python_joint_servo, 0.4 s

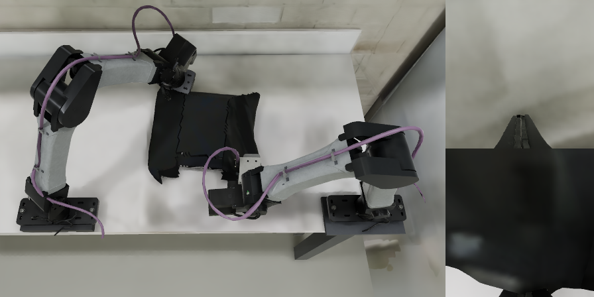R joints 93 108 62 -44 26 94, 55 -82 40, 43 2 -90, -1 -100 -3, 0. L joints -41 125 84 -21 -9 -17, 402 93 35, 45 -17 -88, -36 -93 0, 0. Camera -228 -2 942, 41 -2 -91, -2 -100 2
right.servo_j([1.627, 1.885, 1.081, -0.769, 0.452, 1.647])
right.gripper.move(0.000)
left.servo_j([-0.709, 2.181, 1.458, -0.370, -0.164, -0.303])
left.gripper.move(0.000)

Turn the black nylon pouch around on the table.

right.servo_j([1.633, 1.911, 1.064, -0.772, 0.478, 1.654])
left.servo_j([-0.712, 2.189, 1.447, -0.380, -0.162, -0.304])
